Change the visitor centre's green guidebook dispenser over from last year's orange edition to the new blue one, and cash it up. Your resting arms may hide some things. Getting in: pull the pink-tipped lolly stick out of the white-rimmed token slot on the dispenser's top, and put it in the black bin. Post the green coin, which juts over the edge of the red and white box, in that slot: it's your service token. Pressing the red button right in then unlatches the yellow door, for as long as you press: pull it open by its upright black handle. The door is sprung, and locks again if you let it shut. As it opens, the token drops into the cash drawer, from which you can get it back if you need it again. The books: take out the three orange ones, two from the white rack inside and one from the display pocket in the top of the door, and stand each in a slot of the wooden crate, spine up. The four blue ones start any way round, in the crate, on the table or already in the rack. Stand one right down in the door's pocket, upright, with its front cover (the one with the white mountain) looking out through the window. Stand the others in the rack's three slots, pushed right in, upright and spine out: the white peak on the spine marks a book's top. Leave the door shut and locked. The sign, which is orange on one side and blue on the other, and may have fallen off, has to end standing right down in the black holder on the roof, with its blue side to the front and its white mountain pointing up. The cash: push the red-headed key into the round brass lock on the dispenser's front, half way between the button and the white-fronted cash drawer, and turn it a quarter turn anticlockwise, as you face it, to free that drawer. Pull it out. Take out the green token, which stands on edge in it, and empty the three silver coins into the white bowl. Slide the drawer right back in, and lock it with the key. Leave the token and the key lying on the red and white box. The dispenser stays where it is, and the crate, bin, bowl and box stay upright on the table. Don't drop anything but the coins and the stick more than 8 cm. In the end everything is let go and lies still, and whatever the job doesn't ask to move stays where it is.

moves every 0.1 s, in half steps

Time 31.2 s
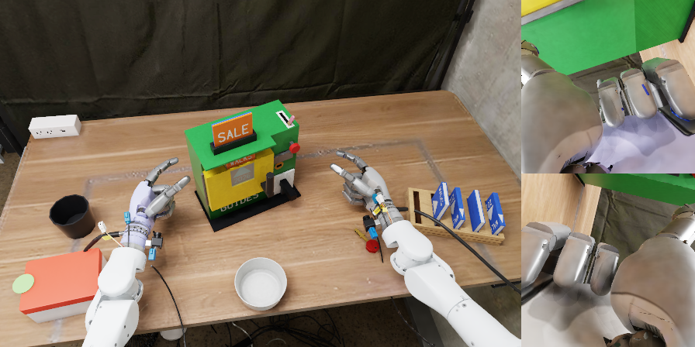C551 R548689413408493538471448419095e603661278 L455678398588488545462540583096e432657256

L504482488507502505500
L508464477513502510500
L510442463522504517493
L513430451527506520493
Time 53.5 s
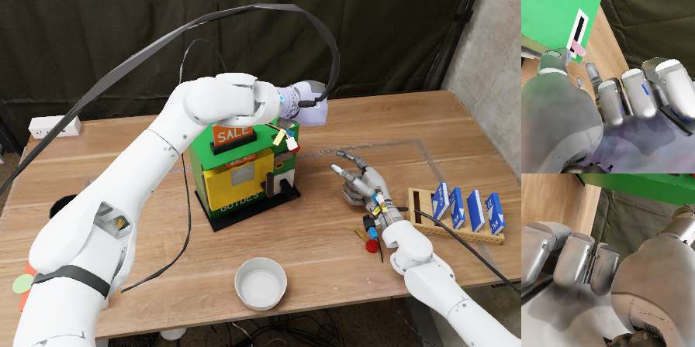C551 R548689413408493538471448419095e603661278 L519653416474569567590492542027e443611311

L494508513
L494508511
L494508511
L497506510
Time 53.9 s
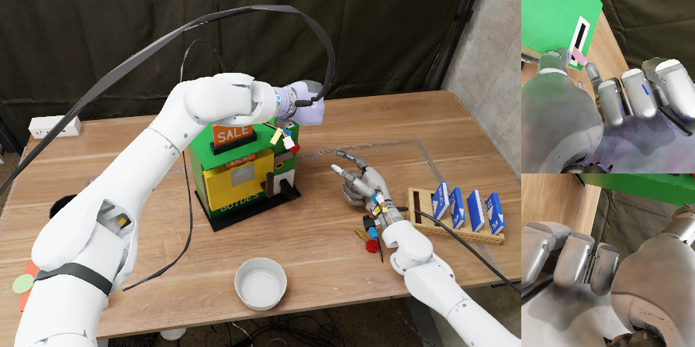C551 R548689413408493538471448419095e603661278 L518654418474569567590492542027e444610312

L499502506500502500471
L500500502500502500471
L498500502500500500495
hold
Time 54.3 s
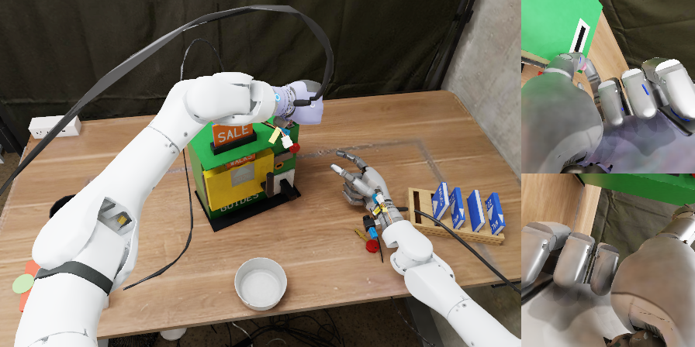C551 R548689413408493538471448419095e603661278 L518654419474569568591493542000e444610312

hold
L504500499
L504500499
L504500499
L504500499
L504500499
L504500499
L504500499
L504500499
L504500499
L504500499
L504500499
L504500499
L504500499
L504500499
L505492495
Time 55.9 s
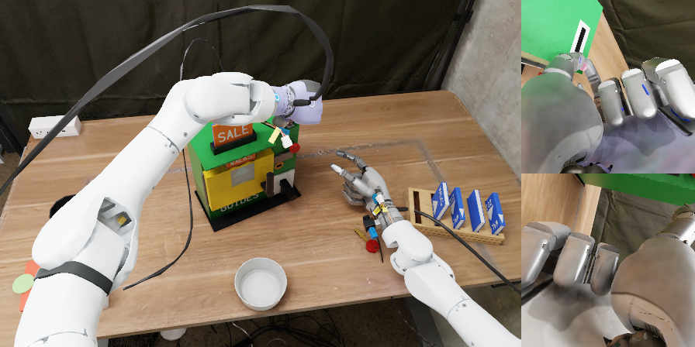C551 R548689413408493538471448419095e603661278 L518654419474569568590493542000e444610312

L507486493
L510474487
L511464481
L513454478
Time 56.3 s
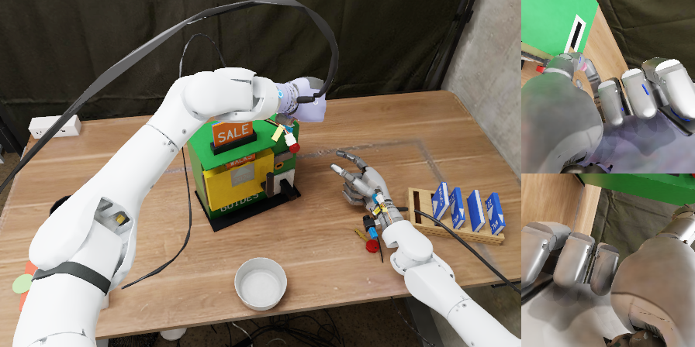C551 R548689413408493538471448419095e603661278 L519650416474569567590493542000e444609312

L513446478
L516442476
L516440474
L514438474
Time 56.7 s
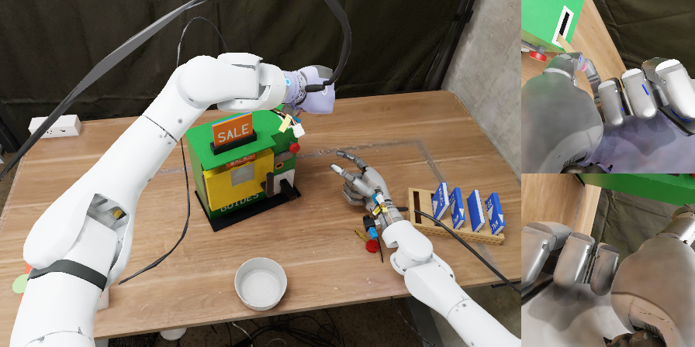C551 R548689413408493538471448419095e603661278 L522640412474570567590493542000e443607312

L514436474
L512440475
L511442477
L506464487
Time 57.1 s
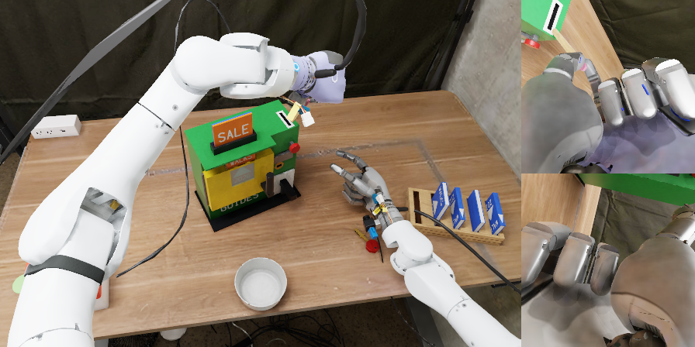C551 R548689413408493538471448419095e603661278 L524629407475570567590492542000e442604313

L503482496
L496498499
hold
hold
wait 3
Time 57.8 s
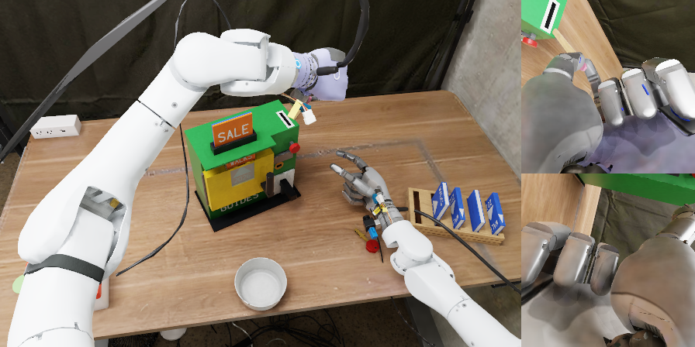C551 R548689413408493538471448419095e603661278 L524628406475569568591492542000e442604313

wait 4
L478498509502496500500
L455494518504492501500
L436494523506490501500
L430494524506488501500
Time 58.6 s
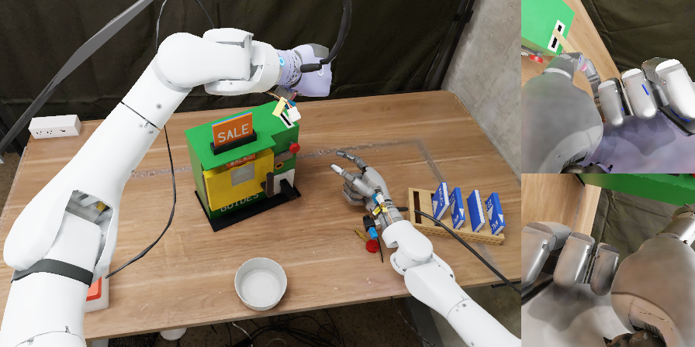C551 R548689413408493538471448419095e603661278 L515627409471567568589492546000e438604311

L430496524504488501500
L428498524504488499500
L428498522506488499500
L426500521506486501500
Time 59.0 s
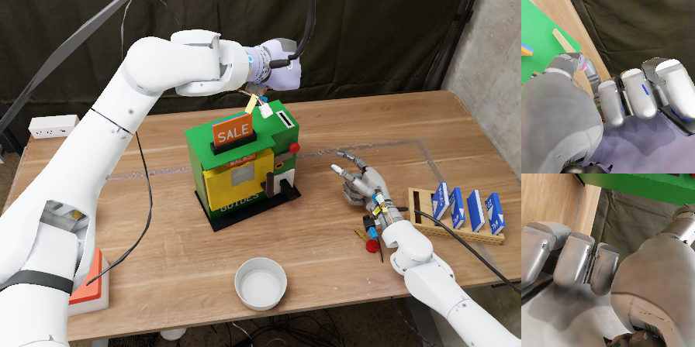C551 R548689413408493538471448419095e603661278 L501626414465565568584490553000e432605308

L452502513504492501500
L452506511502492498500
L440510511502490498500
L425512515504486501500
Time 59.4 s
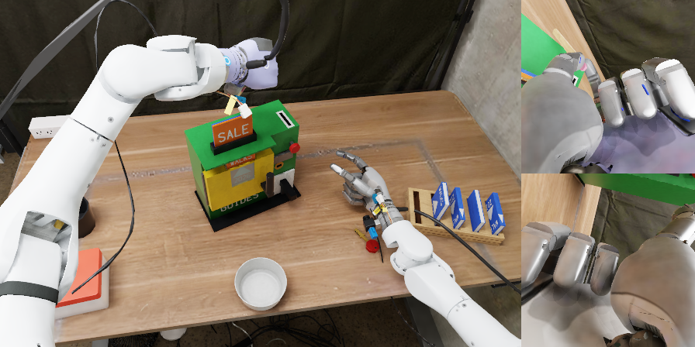C551 R548689413408493538471448419095e603661278 L489627416461563567581489558000e427607304

L450510511502490500500
L454518507500492500500
L445524506500490498500
L426532507500486500500
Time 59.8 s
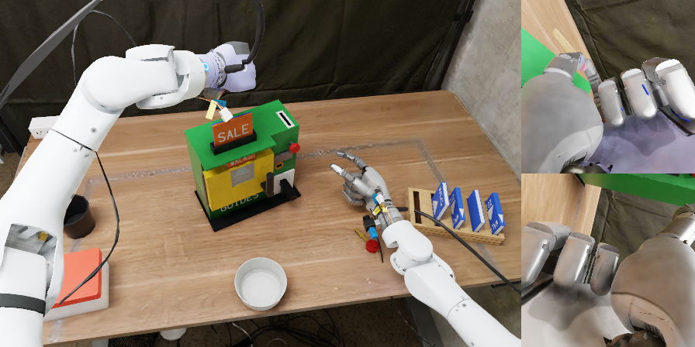C551 R548689413408493538471448419095e603661278 L478631418456563564576489563000e423608301

L451524505500492500500
L458528500500492498500
L448534498498490498500
L434544496496488499500
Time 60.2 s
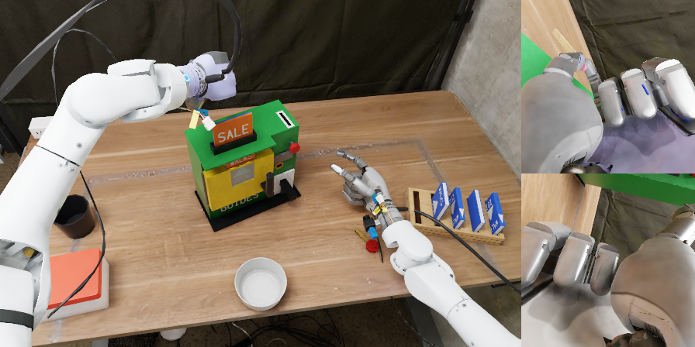C551 R548689413408493538471448419095e603661278 L468637418453564561572489568000e419611297

L456530497498492500500
L456530495498492498500
L449534490497492495500
L433544488497490495500
